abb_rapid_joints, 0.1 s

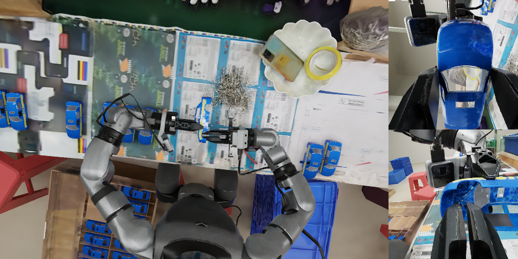R joints -40 -45 56 11 62 -19 59, 231 4 151, -7 100 3, 99 8 -14, 5. L joints -62 56 -72 29 52 -64 49, 255 26 151, 0 -100 -2, -11 2 -99, 48. Camera 363 53 804, -18 -2 -98, 12 -99 0
T_ROB_R: MoveAbsJ [-39.7,-44.8,55.5,11.2,62.0,-18.7,59.2], vmax, fine, tool0;
T_ROB_R: g_MoveTo 5.3;
T_ROB_L: MoveAbsJ [-62.0,56.4,-71.5,28.8,51.7,-63.5,48.7], vmax, fine, tool0;
T_ROB_L: g_MoveTo 47.7;

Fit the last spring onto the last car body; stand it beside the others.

T_ROB_R: MoveAbsJ [-40.4,-44.1,55.8,11.1,61.3,-18.2,58.4], vmax, fine, tool0;
T_ROB_R: g_MoveTo 0.0;
T_ROB_L: g_MoveTo 3.7;
